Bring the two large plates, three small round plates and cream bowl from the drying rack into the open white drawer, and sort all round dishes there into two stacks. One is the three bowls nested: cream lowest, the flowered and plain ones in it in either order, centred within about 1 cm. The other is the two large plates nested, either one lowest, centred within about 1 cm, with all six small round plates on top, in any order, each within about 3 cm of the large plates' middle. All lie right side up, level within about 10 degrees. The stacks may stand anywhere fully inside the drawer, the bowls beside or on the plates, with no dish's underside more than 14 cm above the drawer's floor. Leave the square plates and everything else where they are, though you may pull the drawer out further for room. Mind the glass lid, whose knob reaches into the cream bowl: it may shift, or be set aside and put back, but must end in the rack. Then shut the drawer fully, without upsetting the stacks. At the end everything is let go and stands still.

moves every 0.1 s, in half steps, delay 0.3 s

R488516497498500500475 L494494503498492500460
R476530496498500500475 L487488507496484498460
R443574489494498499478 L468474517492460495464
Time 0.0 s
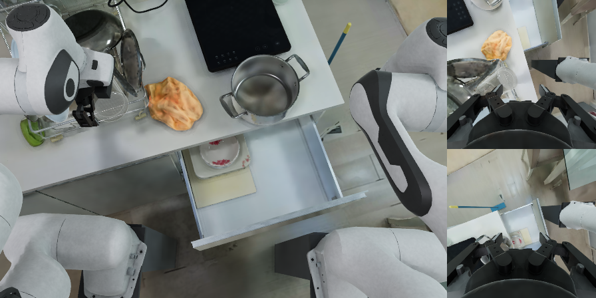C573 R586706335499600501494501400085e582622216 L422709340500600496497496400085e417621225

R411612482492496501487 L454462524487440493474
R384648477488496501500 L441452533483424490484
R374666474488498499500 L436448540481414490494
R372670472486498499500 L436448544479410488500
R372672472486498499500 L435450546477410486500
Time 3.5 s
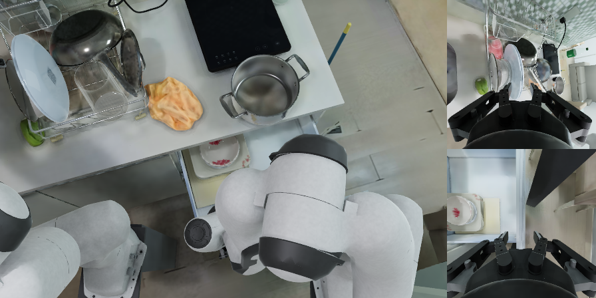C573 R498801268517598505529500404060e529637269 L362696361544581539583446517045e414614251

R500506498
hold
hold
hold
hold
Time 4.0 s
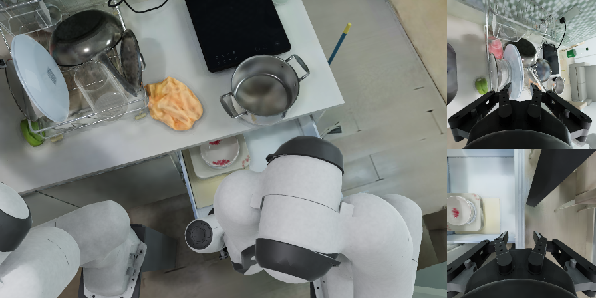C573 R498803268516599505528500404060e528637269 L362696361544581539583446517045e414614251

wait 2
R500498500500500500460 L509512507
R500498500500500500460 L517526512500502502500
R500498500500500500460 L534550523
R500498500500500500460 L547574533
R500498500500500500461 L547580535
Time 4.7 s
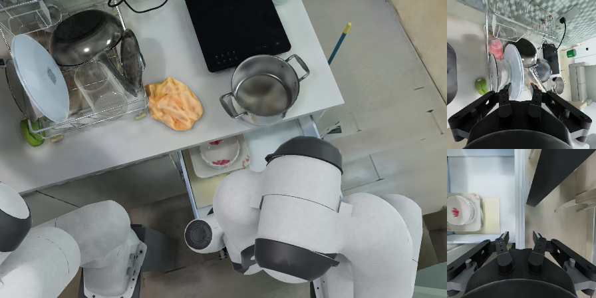C573 R498803268516599505528500404048e528638269 L363696361544581539583447517045e414614251

R500498500500500500470 L543578532
R503498492500500500479 L532564525
R505498484500500500482 L522552518502506502500
R509498469500500500482 L515538513502506502500
R514498453500500500482 L509528509502506502500
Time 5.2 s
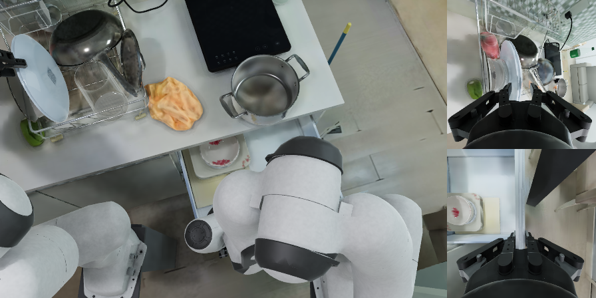C573 R498803268516599505528501404018e528638269 L370707367544581539582447518045e414614254

R517498445 L505520507504506500500
R520498438 L504514504504506500500
R518498441 L504512504504504502460
R515498449 L502510502502504502460
R512498463 L502510502502504502460
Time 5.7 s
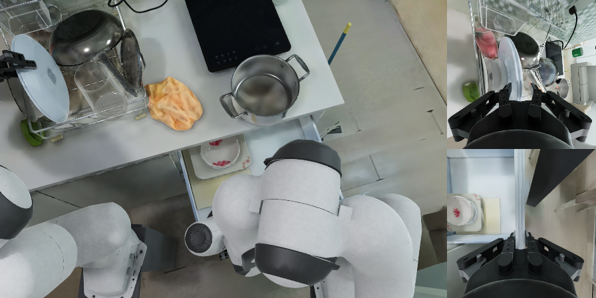C573 R499803266517598506528501404018e527637267 L372711368544581538583446518045e413614257

R508498475 L504510500502504500469
R506498482 L504510500502504500479
R505498484 L506506501500504500488
R505498486 L510506503500504500490
R505498486 L510506503500504500490
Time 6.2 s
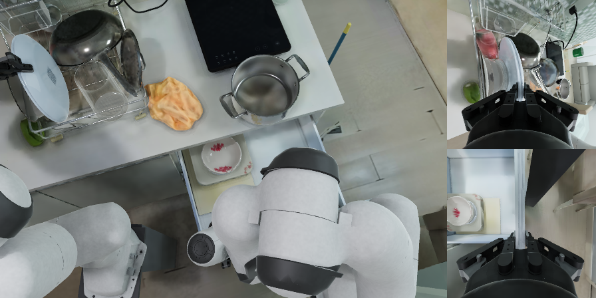C573 R500803261517598506528501404018e527637264 L371711368543581539583447517010e413614257

R505498486 L510506503500504500490
R505498486 L508506503
R505498486 L508506503
R505498486 L508506503
R505498486498500500532 L510494501
R505498486498500500532 L510480497
R505498486498500500532 L513444491
R505498494500500500523 L515408485
R502482502502502500515 L523370474498504500490
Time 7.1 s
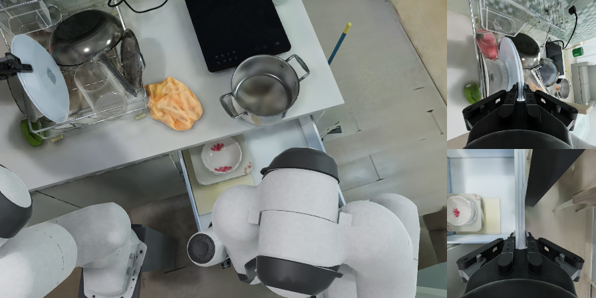C573 R500803260516599506528501404027e527637264 L371711368544581539583447517010e413614256

R499468508502502500507 L532332463496504500490
R500432516 L549306446494510501490
R504402524500500500500 L565296432490510503490
R515404574494492501480 L583300409481516508490
R529418621490484503480 L593310392473520513490
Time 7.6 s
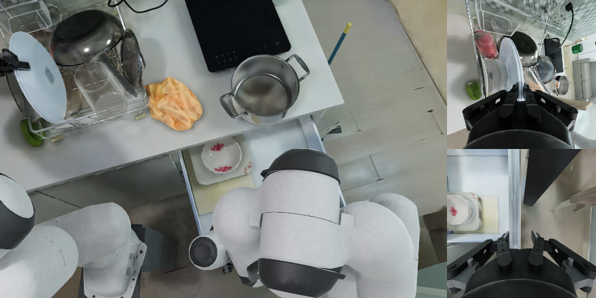C573 R500801258515599505528500404050e530635265 L374701366545583534585449514010e415614251

R542450669485478505484 L603326389472526519491
R554476692482474504493 L606342394474532524491
R563490687482472504500 L619366407479538526491
R566492673481470506500 L630384418485546529491
R576486652483470508500 L643408431491554529491
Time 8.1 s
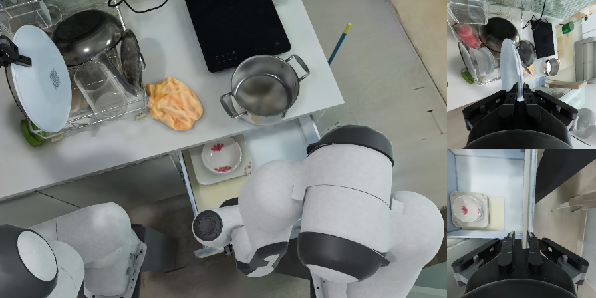C573 R503789276512599500535496406031e545627273 L394673350545589513589455503009e422617237

R584478636487468509500 L650424440497560530491
R599468626491468507500 L658442449503568530491
R613458619493466507500 L659454455509574531491
R630448609497466506500 L655472456511580527491
R641442602500466504500 L647484456514582525491
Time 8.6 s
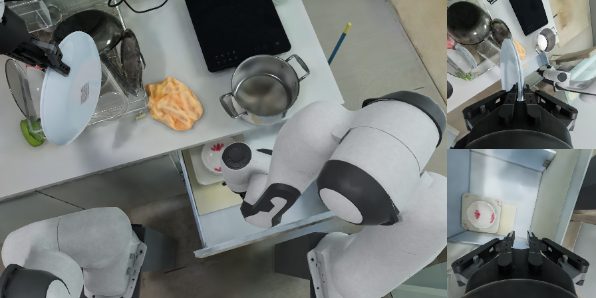C573 R517787306507599492549490414031e559625286 L425662339532594492589467469009e425620229

R652436593502466504500 L635502450514584521491
R657432587504466504500 L627514452514584517491
R663428582506464505500 L617534451513586513491
R667428578506464505500 L613548450511586511491
R668426574506464505500 L608562446509588509491
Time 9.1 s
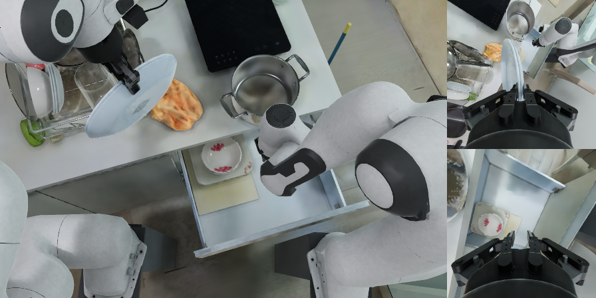C573 R540779327502600493565493424031e573620283 L459666330514598484561479424009e422621226

R666428572506464505500 L606572444508588505491
R664428570505464507500 L602580441506588503491
R660430567505464507500 L600586441504588500491
R655432565503460510500 L599592447504586496491
R651434560503458510500 L601594455505586492491
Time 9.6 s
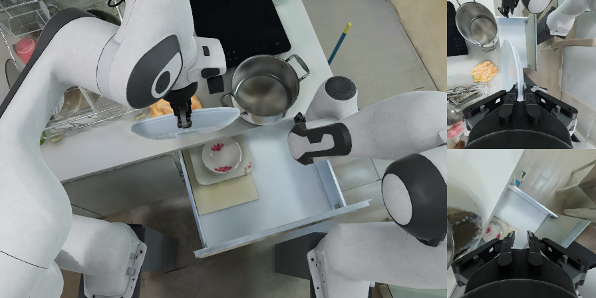C573 R571767342499600499578500438031e580616272 L483683317499598482508482402009e419620228

R644438550503454514500 L601596471507586489491
R639440541502452516500 L600598483509586485491
R629444516502446518500 L600600499512584481491
R623446500504440522500 L599602513514584477491
R601452469504434524500 L597606533517582473491
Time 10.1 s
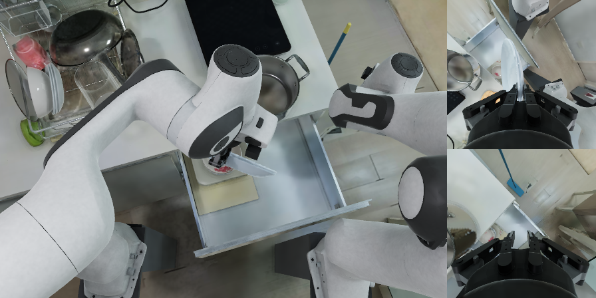C573 R599756352494600503590507458031e585615267 L502706305493599486452484414009e420617236

R585456446504430526500 L596610549519582470491
R564464440504436524500 L592614567521578466491
R549468444504444522500 L591618577523576464491
R532474461502458518500 L591626577523566464491
R521478474503468514500 L594630571521556466491
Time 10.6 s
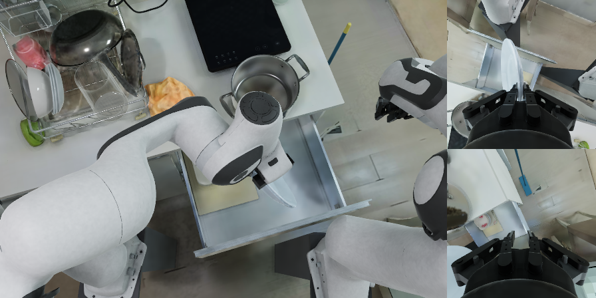C573 R619749347482598499598518493031e589614264 L519732306506600494413502451009e428615253

R511482487503480510500 L594638563517542471491
R507486495501486508500 L597644557515532473491
R504488496501490506500 L600652552512520477491
R504488498501492506500 L606656548510508479491
R504488498501494506500 L607662540510494483491
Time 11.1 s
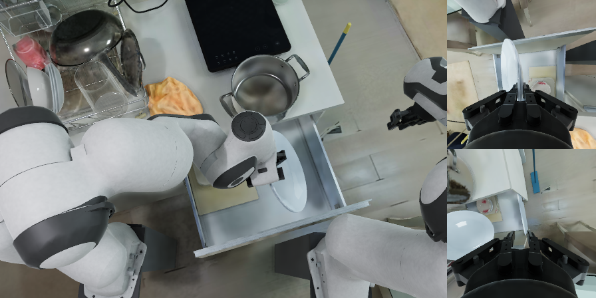C573 R623747342476597496597524510031e589614262 L530760314522598500404522485010e445622278

R504488498501494506500 L609664532509482487491
R506490501502496504500 L608666526507474489491
R506492501 L610666522507468491491
R502496500 L606656524507466491491
L604648528507464489491
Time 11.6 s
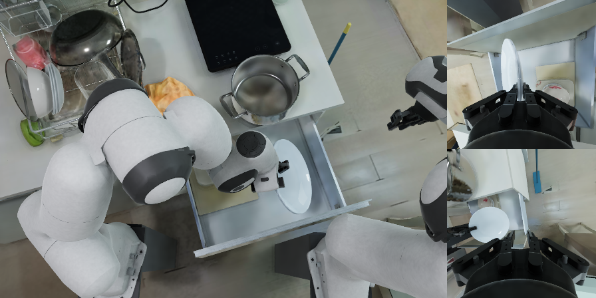C573 R623746341475597496596526513031e590614261 L540795316526596503405526485010e469644296

L596620529507468489491
L592598531507472487491
L581560534505478486491
L573528535505482486491
L563498536505486486491
